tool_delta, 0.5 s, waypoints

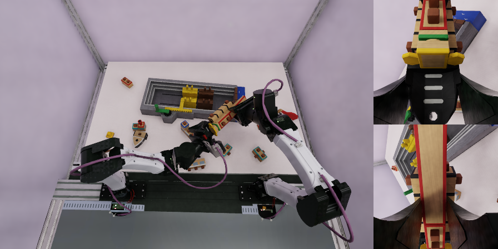R 187 726 458, -24 65 72, 48 73 -49, 31. L 72 754 390, 64 6 76, 49 74 -47, 63. Camera 935, -1 88 48, 100 2 0

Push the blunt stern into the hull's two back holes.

R501500497500500500469 L500500500500500500459
